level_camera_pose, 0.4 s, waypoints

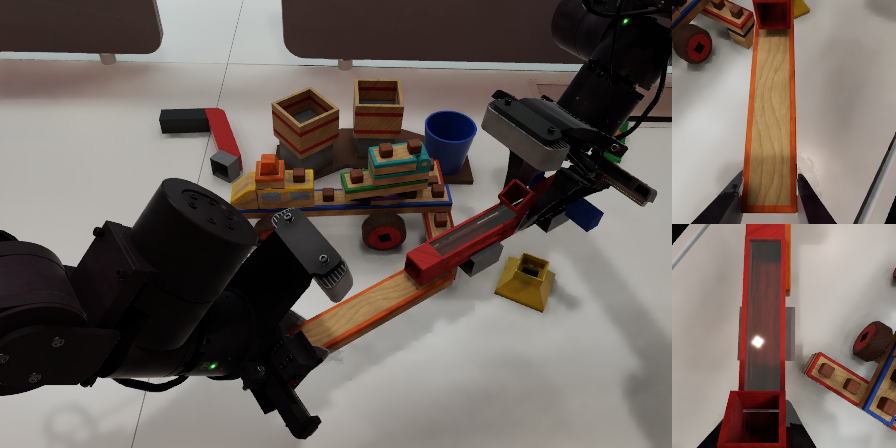R 184 392 381, -44 84 -31, -56 1 83, 24. L -16 417 249, 57 72 39, 55 1 -83, 31. Camera 533, 2 74 68, 100 -2 0
R546598345456584469444501583024 L496604312557572539555501417031

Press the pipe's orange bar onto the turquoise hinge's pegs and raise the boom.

R546598345456584470445501583000 L497603313558572539555501417000
